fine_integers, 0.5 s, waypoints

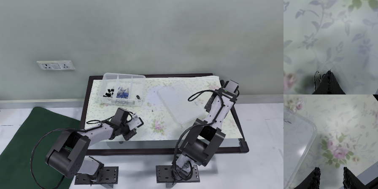R 269 -407 136, 25 -20 -95, -61 -79 1, 30. L 227 15 16, 26 -47 -84, -87 -49 1, 0. Camera -153 -37 938, 56 0 -83, -2 -100 -2
26932,-40667,13616,28344,-9638,4668,2957,22674,1495,1554,23897,-13958,6937,0

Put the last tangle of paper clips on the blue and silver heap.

26911,-40600,13612,28408,-9588,4643,3032,21074,2278,885,24086,-13934,6764,0
